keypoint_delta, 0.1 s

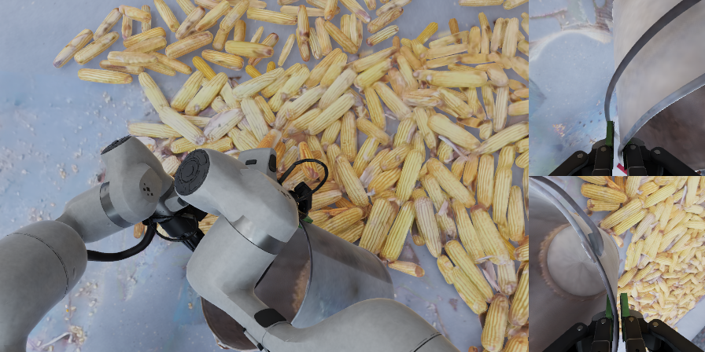R 76 819 343, 51 85 14, 65 -49 59, 6. L -117 988 317, 49 76 -43, 64 -65 -41, 7. Camera 1332, 0 88 48, 100 0 0

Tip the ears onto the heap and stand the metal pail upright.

R514508490466514504462524498 L491473483467519497472506489
